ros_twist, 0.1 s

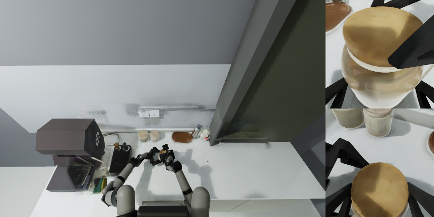R 479 -14 115, 73 30 -61, 39 -92 1, 68. L 479 21 49, 15 -90 -41, -99 -17 1, 89. Camera -87 1 1227, 70 0 -72, 0 -100 0

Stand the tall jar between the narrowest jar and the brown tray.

right_twist: {linear: {x: -0.001, y: 0.003, z: 0.006}, angular: {x: 0.00, y: 0.00, z: 0.00}}
right_gripper: {position: 0.052}
left_twist: {linear: {x: 0.002, y: -0.005, z: -0.002}, angular: {x: -0.03, y: -0.01, z: 0.00}}
left_gripper: {position: 0.090}
